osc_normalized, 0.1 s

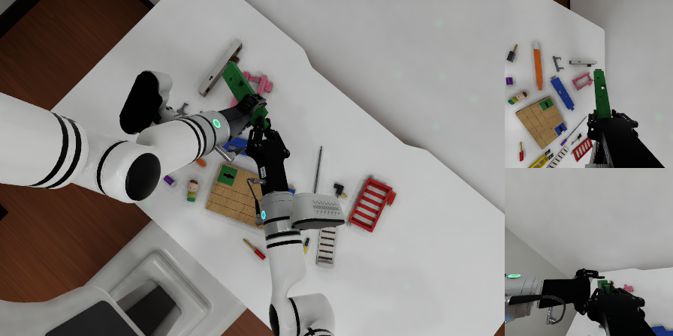R 447 79 252, 60 77 -22, 49 -57 -66, 12. L 449 106 249, 57 -2 -82, 82 2 57, 45. Camera 319 -14 843, 9 9 -99, 68 -73 0

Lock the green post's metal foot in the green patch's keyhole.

[-0.013, 0.002, 0.002, -0.060, -0.021, 0.023, 1.00, -0.038, 0.000, 0.050, 0.000, 0.000, 0.000, -0.60]
